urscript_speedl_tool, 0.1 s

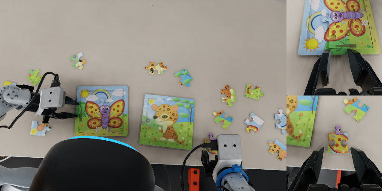R 186 648 57, -1 82 57, 100 0 1, 48. L -192 657 174, 75 67 1, 1 0 -100, 29. Camera 672, 0 95 31, 100 0 0

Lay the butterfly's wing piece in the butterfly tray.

speedl(in_tool([-0.031, 0.002, 0.035, 0.00, 0.00, 0.00]), a=5) # right
rq_move(103) # right
speedl(in_tool([0.000, 0.000, 0.000, 0.00, 0.00, 0.00]), a=5) # left
rq_move(163) # left
